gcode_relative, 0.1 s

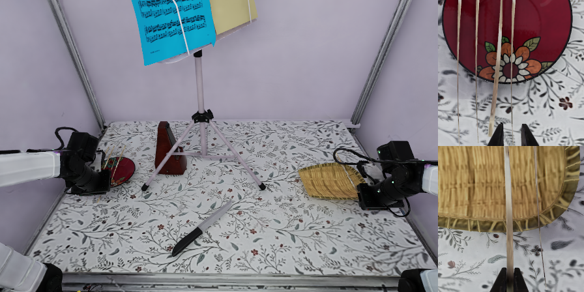R 265 -397 65, 38 2 -93, 2 -100 -2, 4. L 317 391 64, 42 6 -91, 13 -99 0, 17. Camera -177 8 663, 76 2 -65, 2 -100 -2

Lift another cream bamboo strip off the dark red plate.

T1 G91 G1 X1.1 Y-0.9 Z-4.4 A-0.2 B0.0 C0.0 S0.0
T2 G91 G1 X2.7 Y0.5 Z-6.5 A0.0 B0.2 C0.0 S16.0
